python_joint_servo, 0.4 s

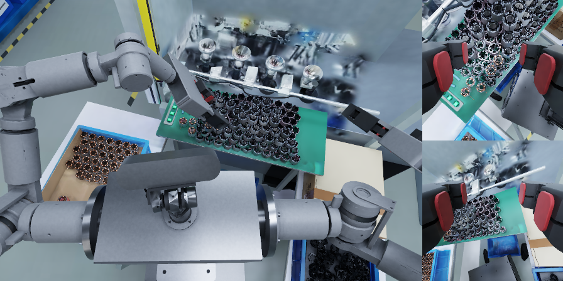R joints 149 41 -50 -112 -31 -107 -104, 339 -513 604, 79 -2 -61, -33 -86 -40, 106. L joints -43 96 8 -72 -129 63 -9, 496 -93 429, 20 -46 -87, -94 -35 -3, 106. Torso joints 553. Base. Head 7 48. Camera -23 -49 1216, 45 -3 -89, -1 -100 2
right.servo_j([2.607, 0.721, -0.868, -1.955, -0.546, -1.872, -1.823])
right.gripper.move(0.106)
left.servo_j([-0.742, 1.674, 0.147, -1.257, -2.243, 1.095, -0.165])
left.gripper.move(0.106)
torso.move(0.553)
base.move(0.000, 0.000, 0.000)
head.move(0.121, 0.836)

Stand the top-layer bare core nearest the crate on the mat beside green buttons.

left.servo_j([-0.825, 1.853, 0.198, -1.191, -2.278, 1.007, -0.358])
head.move(0.120, 0.835)
